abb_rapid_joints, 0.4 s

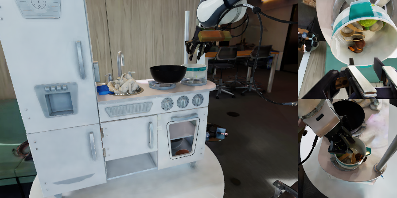R joints -5 1 -2 -109 -8 141 15, 684 -94 574, 48 -14 -87, 30 95 1, 38. Camera 1 543 669, 83 -45 -32, -48 -87 -3
MoveAbsJ [-4.5,1.3,-2.2,-109.2,-8.1,140.5,15.1], vmax, fine, tool0;
g_MoveTo 38.4;

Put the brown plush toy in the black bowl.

MoveAbsJ [-4.6,3.2,-2.3,-108.9,-7.9,142.0,14.9], vmax, fine, tool0;
g_MoveTo 37.9;
